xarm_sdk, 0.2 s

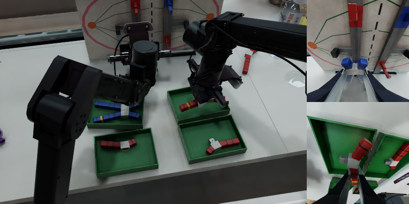R 336 -87 59, -5 13 -99, -96 -28 2, 16. L 529 58 122, 98 -2 -19, -2 -100 1, 41. Camera -148 109 715, 60 -8 -79, -14 -99 0
right.set_servo_cartesian([335.7, -86.9, 59.4, 179.1, 8.1, -74.1])
right.set_gripper_position(151)
left.set_servo_cartesian([528.7, 58.0, 122.5, 177.5, -78.9, 1.4])
left.set_gripper_position(399)

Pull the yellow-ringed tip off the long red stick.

right.set_servo_cartesian([335.9, -87.1, 59.5, 179.1, 8.1, -74.2])
right.set_gripper_position(0)
left.set_servo_cartesian([541.4, 57.7, 118.7, 182.4, -78.1, -4.2])
left.set_gripper_position(0)
